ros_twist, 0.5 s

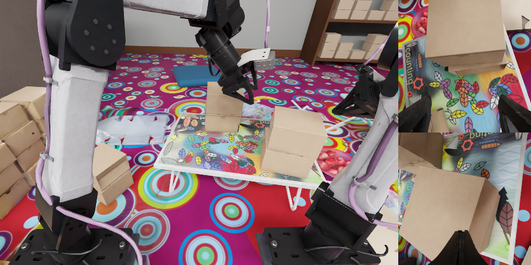R 239 -346 396, 58 38 -73, -2 -88 -47, 0. L 301 -141 414, -6 -65 -75, -90 36 -23, 58. Camera -183 11 623, 82 -3 -57, -2 -100 2

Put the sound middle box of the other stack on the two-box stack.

right_twist: {linear: {x: -0.005, y: -0.032, z: -0.018}, angular: {x: 0.03, y: 0.01, z: -0.07}}
right_gripper: {position: 0.000}
left_twist: {linear: {x: -0.019, y: -0.026, z: -0.021}, angular: {x: 0.01, y: 0.01, z: -0.05}}
left_gripper: {position: 0.059}
